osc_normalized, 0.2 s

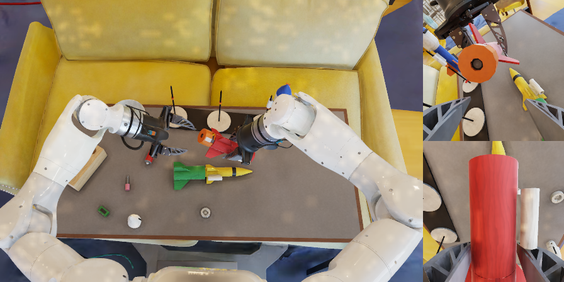R 449 -42 382, 3 50 -86, -100 7 1, 42. L 455 80 418, 5 -82 -56, -84 27 -47, 60. Camera -14 3 1459, 41 0 -91, 5 -100 2

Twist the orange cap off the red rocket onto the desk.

[-0.002, 0.003, 0.001, -0.004, -0.002, 0.001, 1.00, -0.007, -0.103, 0.138, 0.004, -0.069, -0.190, -0.52]
